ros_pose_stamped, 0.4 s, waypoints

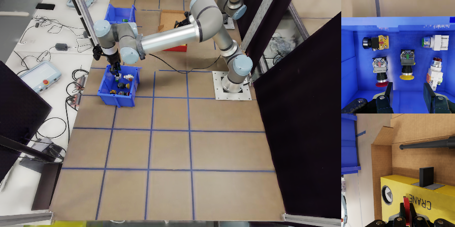R 420 -86 76, 77 -3 -64, -64 3 -77, 7. L 761 416 177, -1 0 -100, -8 -100 0, 44. Camera 465 1133 1020, -3 -46 -89, -100 -1 3
right_pose: {position: {x: 0.4203, y: -0.0865, z: 0.0758}, orientation: {x: -0.628, y: 0.654, z: -0.304, w: 0.294}}
right_gripper: {position: 0.0074}
left_pose: {position: {x: 0.7613, y: 0.4158, z: 0.1769}, orientation: {x: -0.999, y: 0.042, z: 0.004, w: 0.001}}
left_gripper: {position: 0.0444}

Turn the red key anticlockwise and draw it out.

right_pose: {position: {x: 0.4200, y: -0.0867, z: 0.0742}, orientation: {x: -0.628, y: 0.655, z: -0.302, w: 0.292}}
right_gripper: {position: 0.0177}
left_gripper: {position: 0.0439}
